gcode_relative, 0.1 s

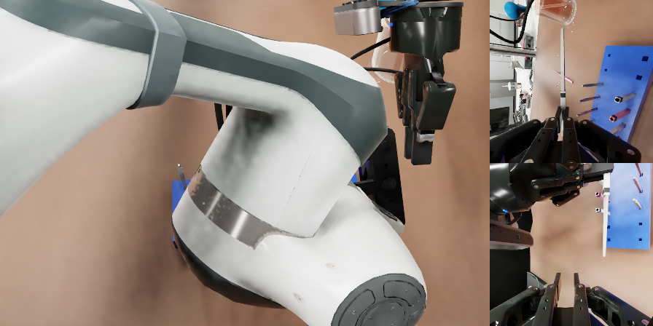R 344 -166 189, -68 -3 -73, 73 6 -68, 22. L 363 0 156, 76 19 -62, -58 -22 -79, 6. Camera 6 0 706, 52 6 -85, 5 -100 -5

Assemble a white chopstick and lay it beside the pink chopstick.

T1 G91 G1 X2.5 Y0.2 Z-2.5 A1.7 B-0.8 C-0.7 S22.1
T2 G91 G1 X10.5 Y5.9 Z-4.4 A-1.2 B1.3 C1.9 S0.0
